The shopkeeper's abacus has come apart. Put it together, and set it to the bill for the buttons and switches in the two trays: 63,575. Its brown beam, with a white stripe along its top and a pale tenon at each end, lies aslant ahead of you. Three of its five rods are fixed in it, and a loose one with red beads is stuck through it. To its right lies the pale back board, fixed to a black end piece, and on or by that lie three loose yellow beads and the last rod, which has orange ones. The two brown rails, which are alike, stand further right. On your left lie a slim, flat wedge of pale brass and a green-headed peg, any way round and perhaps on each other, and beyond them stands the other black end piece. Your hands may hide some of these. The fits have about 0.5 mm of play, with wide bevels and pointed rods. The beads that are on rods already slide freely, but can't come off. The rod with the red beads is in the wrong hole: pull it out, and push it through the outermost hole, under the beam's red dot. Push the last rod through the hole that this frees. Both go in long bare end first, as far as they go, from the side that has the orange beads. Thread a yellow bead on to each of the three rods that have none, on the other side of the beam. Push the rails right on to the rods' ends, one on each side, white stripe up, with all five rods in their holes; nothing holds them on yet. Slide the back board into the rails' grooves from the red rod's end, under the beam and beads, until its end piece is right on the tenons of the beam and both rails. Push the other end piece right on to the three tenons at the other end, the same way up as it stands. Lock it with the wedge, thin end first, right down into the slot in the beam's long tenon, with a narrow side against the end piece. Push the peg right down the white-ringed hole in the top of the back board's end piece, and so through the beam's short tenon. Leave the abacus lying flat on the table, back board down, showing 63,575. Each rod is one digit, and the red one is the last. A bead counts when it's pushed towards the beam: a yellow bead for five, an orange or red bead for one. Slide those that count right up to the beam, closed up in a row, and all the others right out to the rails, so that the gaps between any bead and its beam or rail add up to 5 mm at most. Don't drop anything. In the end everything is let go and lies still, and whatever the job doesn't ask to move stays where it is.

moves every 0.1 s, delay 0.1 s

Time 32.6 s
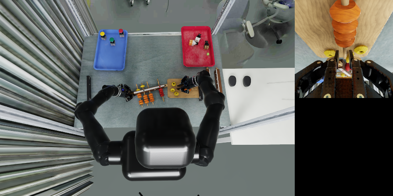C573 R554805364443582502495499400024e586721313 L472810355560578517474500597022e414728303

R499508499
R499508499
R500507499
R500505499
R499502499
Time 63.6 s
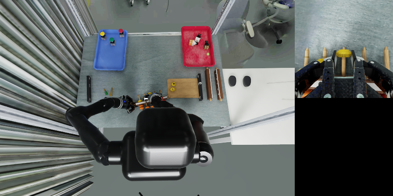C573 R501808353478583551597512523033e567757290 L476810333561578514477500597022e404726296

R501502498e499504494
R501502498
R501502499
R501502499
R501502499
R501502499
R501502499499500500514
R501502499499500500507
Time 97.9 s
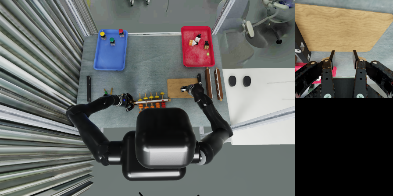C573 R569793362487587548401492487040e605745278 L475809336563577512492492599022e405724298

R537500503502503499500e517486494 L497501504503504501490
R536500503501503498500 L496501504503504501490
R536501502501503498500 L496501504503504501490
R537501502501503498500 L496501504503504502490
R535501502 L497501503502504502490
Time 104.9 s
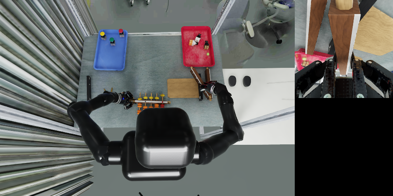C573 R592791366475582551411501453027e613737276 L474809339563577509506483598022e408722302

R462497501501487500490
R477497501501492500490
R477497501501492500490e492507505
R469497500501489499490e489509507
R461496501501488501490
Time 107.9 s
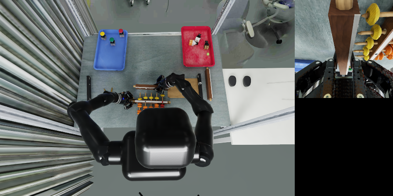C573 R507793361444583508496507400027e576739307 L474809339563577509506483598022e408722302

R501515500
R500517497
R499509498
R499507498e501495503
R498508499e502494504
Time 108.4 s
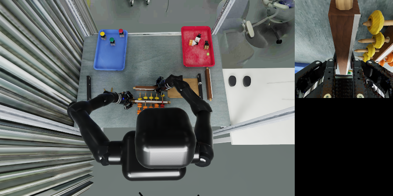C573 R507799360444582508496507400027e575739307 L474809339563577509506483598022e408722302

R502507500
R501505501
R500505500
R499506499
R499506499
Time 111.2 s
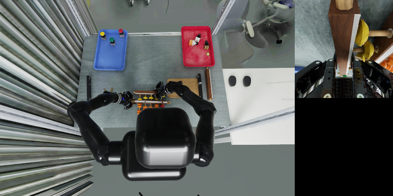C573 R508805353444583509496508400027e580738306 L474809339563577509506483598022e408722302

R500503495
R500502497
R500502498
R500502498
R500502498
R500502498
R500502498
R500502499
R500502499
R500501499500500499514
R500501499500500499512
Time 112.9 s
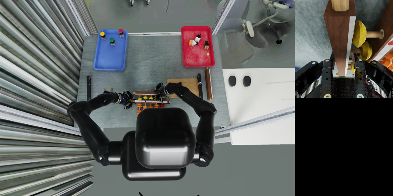C573 R508806352445583508496507400038e581738305 L474809339563577509506483598022e407722302

R500470500
R501475503
R505477503500502500500
R508472502500503500500 L500499500499499500490
R520480506501509501500
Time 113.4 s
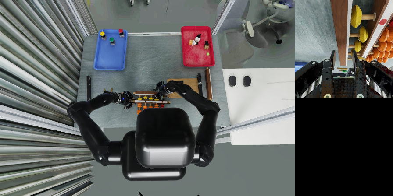C573 R509793351445583509494507400038e586735305 L474809339563577509505484599022e408722302

R532492507500514501500 L501499500498499500490
R525500502499510500500
R524501502499510500500e514506486 L500500501498499500490
R531501504499513500500e518506482 L500500501497498500490
R528503503499511500500
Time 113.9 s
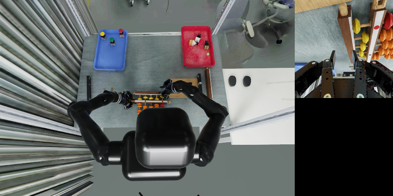C573 R523790355447582521471506404038e596734300 L474809339563577508504487599022e408721302

R527502503499512501500 L499499501497499500490e503495505
R532501504499515501500 L499499501496498500490e504494506
R528502503499511500500 L499500502497498501490
R527502502499511500500 L499500501497498501490
R532501504499514501500 L499500500495498500490
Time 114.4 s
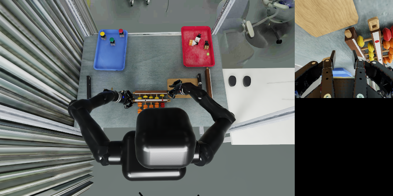C573 R536791357452582531451505413038e604735292 L474808339563577506501492600022e409720304

R527502503499511500500 L498501501496498500490
R527502503500511500500 L498501502497497501490
R532501504499514501500e510503484 L498500501495497501490
R528502503499512501500e507503486 L498500501496498500490e505495506
R526502503499512501500 L498501501496498501490e505494507
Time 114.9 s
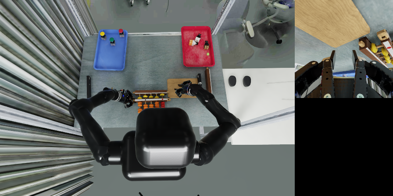C573 R551791360460582541432503427038e609734286 L474807340564577502497499600022e410720305

R532502504499514500500 L497501501495498501490
R527501503500511500500 L497502501497498501490
R527502502499511501505 L497502500497497501490
R533502504499514501505 L497502500495497501490
R528501504500512500500 L497502500496498501490e506495506
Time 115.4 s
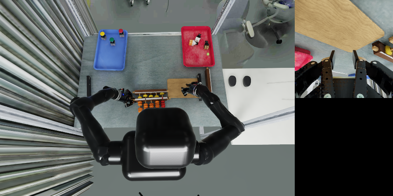C573 R564792362468582547418501442041e613734281 L474807340564577500494505600022e412718306

R527501503499512500500 L497503500e505494506
R532501504499514501500 L496503500
R528502503499511500500e501505492 L497502499
R528502503499511500500e500506492 L497502499
R531503504499514501500 L497502499
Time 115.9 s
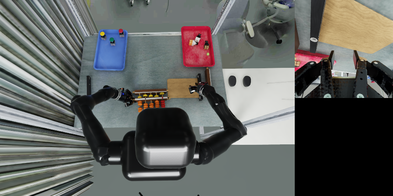C573 R581792365480582553407500464043e615733278 L474807340564577499493507599022e413717308

R526502503499512500500 L498502499e504495505
R526501503499511501500 L498502499e505494505
R528501503500512501500 L498501500
R528501503500512500500
R514501501499506500500e497506497
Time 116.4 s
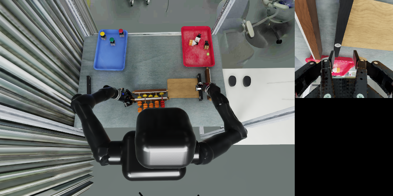C573 R593793367490583556401499484043e615734276 L474807340563577499492508599022e414715309

R512500502499505500500e496507498
R511502501500506501500
R513501501500506500500 Le505494505
R510501501500504500500 Le505494505
R508501501500504501500
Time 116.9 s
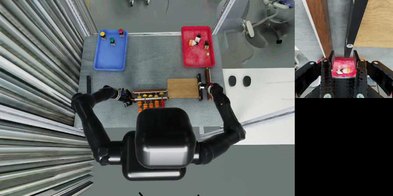C573 R600793368496583556400499494043e615736275 L474807340563577499492508599022e415715310

R507500502500504501500
R507501501
R507500501500503500500
R507499502500503500500
R504500501
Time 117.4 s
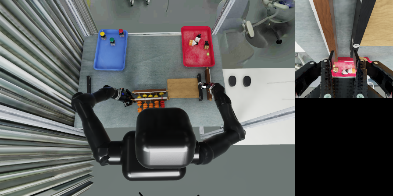C573 R605793369499583556400499500043e614736275 L473807340563577499492508599022e415714311

Re497505500 Le505495504
Re497505499 Le504496504
hold
hold
hold
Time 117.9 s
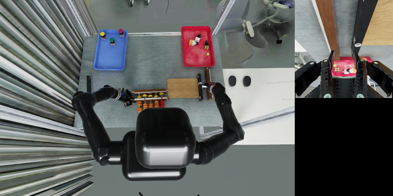C573 R605793369499583556400499501043e614737275 L473807340563578499492507599022e416713311

hold
hold
hold
hold
R509509500
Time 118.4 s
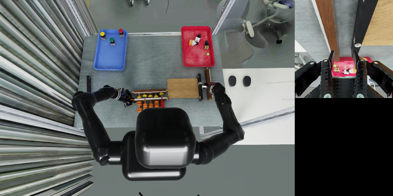C573 R605793369499583556400499501043e614737275 L473807340563578499492508599022e416713311

R516517500
R513513500
R508511500
R508511501
R508511500
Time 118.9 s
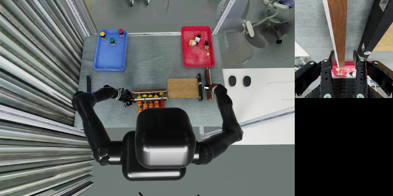C573 R611800369499583556400498501043e613738276 L473807340563578499492508599022e416713311

R505507501
R502506501
R500506502
R500506501
R499505501
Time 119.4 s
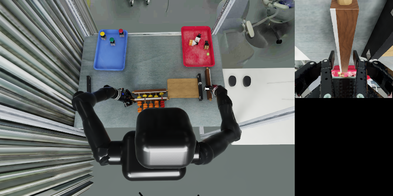C573 R612804369499583556400498501043e611739277 L473807340563578499492508599022e416713311

R500503501
R499503501
R500504502
R499503501
hold
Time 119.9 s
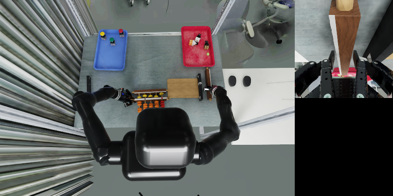C573 R612806369499583555400498501043e610740277 L473807340563578499492508599022e416713311

R500499501500500500460
R500499501500500500460
R500499501500500500471
R499499501500500500473
R500499501500500500473
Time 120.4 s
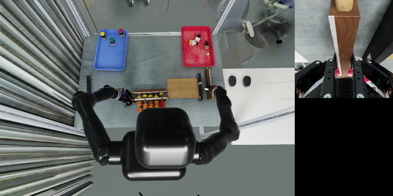C573 R612806369499583555400499501027e610740278 L473807340563578499492508599022e416713311

R500500501500500500473
hold
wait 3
R500483500
R500466500
R500462499501499500490
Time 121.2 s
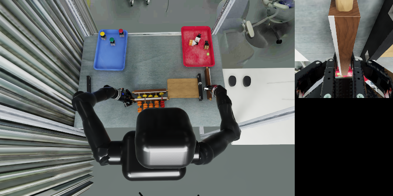C573 R612800369499584555400498501027e612738276 L473807340563577499492508599022e416713311

R497468497501497500490
R487481491500491499490
R479491486500485499490e506500487
R474499482500482500490e504503486
R474501482500483501490
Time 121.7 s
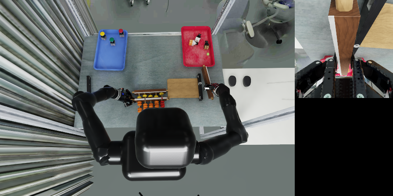C573 R604790365489583555401499483027e617734272 L473807340563577499492508599022e416713311

R474500482499482500490
R473500483500482499490
R473500483500482500490
R473501482499481500490
R474500483500482500490
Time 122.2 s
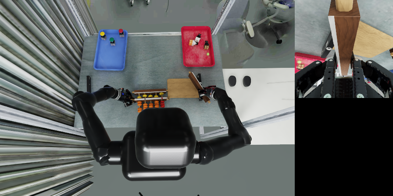C573 R588790355470583546415498448027e619733268 L473807340563577499492508599022e416713311

R473499483500482500490
R473500482500482500490
R472499483500482500490e497505500
R472499484500482500490e496506502
R471499484500482501490
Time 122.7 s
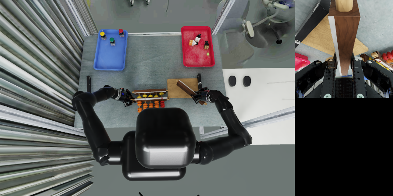C573 R575790346457584534435498424027e619733268 L473807340563577499492508599022e416713311

R471499484500481500490
R471498484500481500490
R473498485500483500490
R478499488501486500490
R482499491500489501490
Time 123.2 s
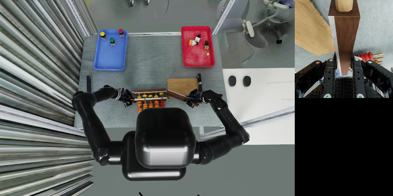C573 R562790337448584518463498407027e617734271 L473807340563577499492508599022e416713311

R490499495500494501490
R492499496500495500490
R490500494500494500490
R490499495500494500490e502493507
R493499496500496500490e503491507
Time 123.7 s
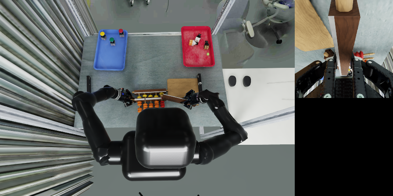C573 R555790333446583510477497403027e616735273 L473807340563577499492508599022e416713311

R496499498501497500490
R494500497500496500490
R493499496500496500490
R493499497500496500490
R496500498e502492506
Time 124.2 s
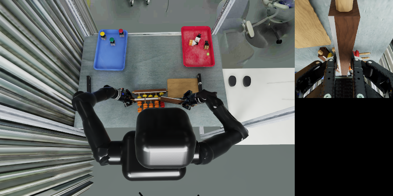C573 R553790332446584508483498402027e616733275 L473807340563577499492508599022e416713311

Re503492505
R502499501
hold
hold
R488500492500499500490
R476499483500497500490
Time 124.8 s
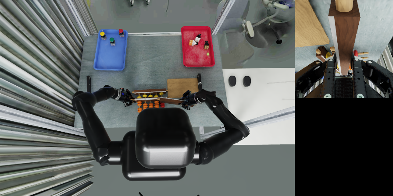C573 R551789331446584507484498401027e616732277 L473807340563577499492508599022e416713311

R473500479499496501490
R473500480499496501490
R471500479499496500490
R472500480499496501490
R472500480499496501490
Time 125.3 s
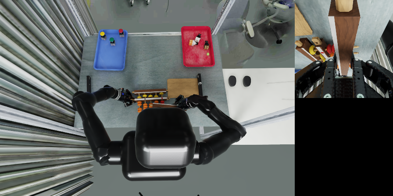C573 R537789321445584502491497400027e613736277 L473807340563577499492508599022e416713311

R471500479499496500490
R472500480499495501490
R472500480499496501490e490506508
R471500479499496500490e489506510
R473498481500495500490
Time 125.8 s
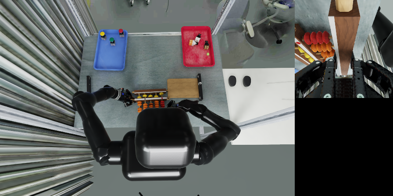C573 R524790311445584498497495400027e608740279 L473807340563577499492508599022e416713311

R472499482500496501490
R471500480499496501490
R474500480499496500490e486505513
R482507488e490501512
R487514495500498500490
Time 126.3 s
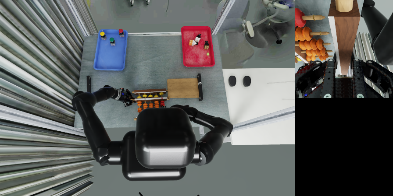C573 R511790302446584493504495400027e601745283 L473807340563577499492508599022e416713311

R493519498
R497518499
R500516500
R499509499e500498503
R499507499e500497504
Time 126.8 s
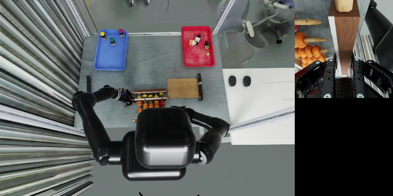C573 R509798301446584492505494400027e599747284 L473807340563577499492508599022e416713311

R501508502
R501508501
R499507500
R499507499
R499507499
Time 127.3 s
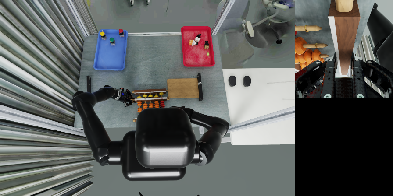C573 R509802303446584493505495400027e598747285 L473807340563577499492508599022e416713311

R499507499
R499504499
R499502499
hold
hold
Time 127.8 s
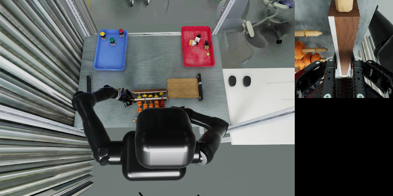C573 R509804303446584493505494400027e598747284 L473807340563577499492508599022e416713311

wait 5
R500500502
R499501504500500501490
R499501505
R499501506501500501490
R499500508
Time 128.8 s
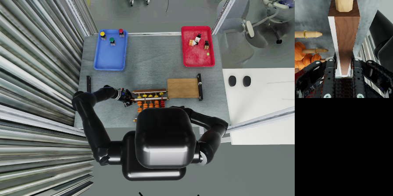C573 R509804303445583492505494400027e597747285 L473807340563577499492508599022e416713311

R500500508
R499499509
R499499508
R499499508
R500499508
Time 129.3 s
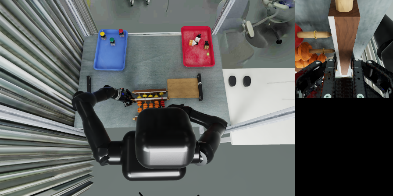C573 R508805307445583492505494400027e596747286 L473807340563577499492508599022e416713311

R499499508
R499498508
R499498508
R500498510
R500498512
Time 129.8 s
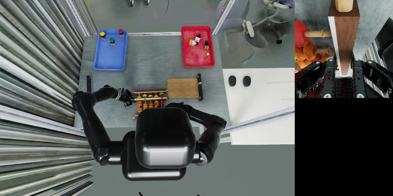C573 R508805309445583491506494400027e595747288 L473807340563578499492507599022e416713311

R500498513
R500500500500500500490 L501501498
R500500500 L501501497
L501501497
L501500498
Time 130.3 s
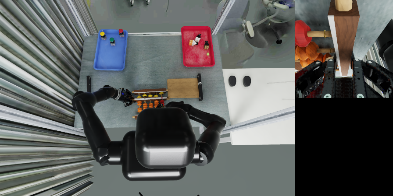C573 R508805310445583491507494400027e595747288 L473807341563578499492507599022e416713311

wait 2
R500500499
R500499496
R500499494
R500500493
R500498496501501500490
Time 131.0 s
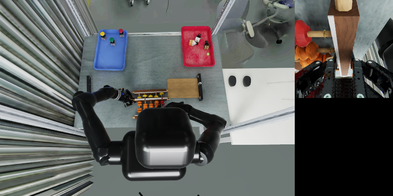C573 R508805309445583491506494400027e595747288 L474807340563577499492508599022e416713311

R501496500502502501490
R501497503
R501499505
R500499508
R500499508
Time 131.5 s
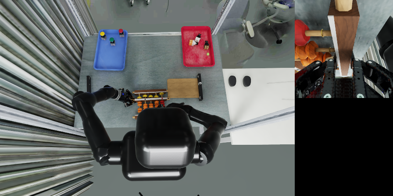C573 R508804310444583493505495400027e596747287 L474807340563577499492508599022e416713311

R499499508
R499498509500500499490
R499497510
R499498509
R499498506
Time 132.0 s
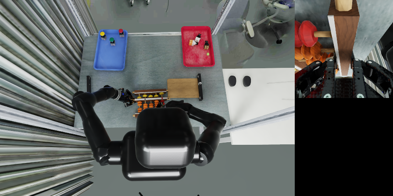C573 R508804313445583493505495400027e595746289 L474807340563577499492508599022e416713311

R499498504
R499498502
R499498502
R499498502
R499498502
R499498502
R499499502
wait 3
L500500500500500500520
L500500500500500500520
L500500500500500500516
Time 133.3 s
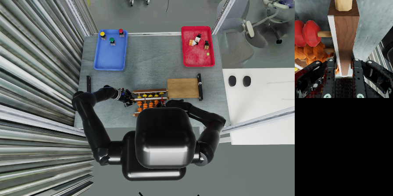C573 R508804314445583493505495400027e594746290 L473807340563577499492508599031e416713311

hold
hold
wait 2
R501501501 L494489500
R501502504501500500490 L488478500
R500502504 L483473504
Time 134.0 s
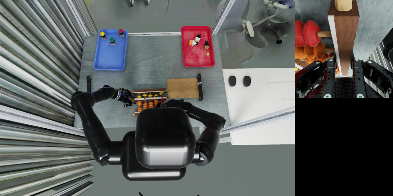C573 R508804315445583494505495400027e594746290 L473805339564577498493508599040e414711311

R500502503501500500490 L484473503
R499502503502500500490 L479474503
R499502502 L473474502
L481484502
R500501500500499500515 L480487502
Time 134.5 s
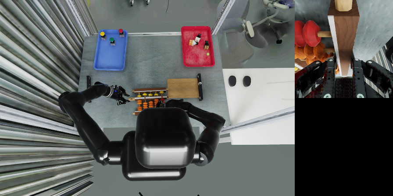C573 R508805316445583496504498400027e594746290 L463791340563577499492508599040e405699307

R500500500500499500515 L473484500e490482494
R500500500500500500512 L472485502e492481495
R500488499 L469482502500500501506
R501475499 L463478501500500501506
R502472502 L474486504
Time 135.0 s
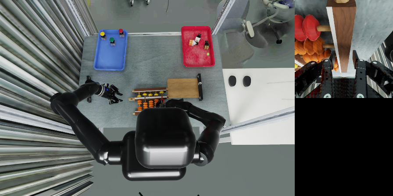C573 R508800316444583495505497400040e594745291 L448782339563577497494509599045e401692304

R501477502 L491495503
R501482501 L498500501e507491506
R501490501 L498500500e509490508
R502492501501500499505
R502491500500500499505
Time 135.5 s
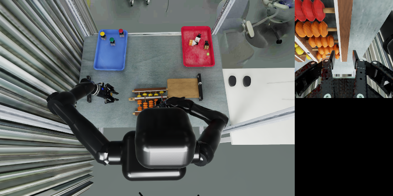C573 R508792316445583496505498400042e596742293 L446781340563578498493508599046e401688303

R501490500
R501492501 Le509492508
R501494501 Le511490509
R502494501e504490507
R502494500e504488508
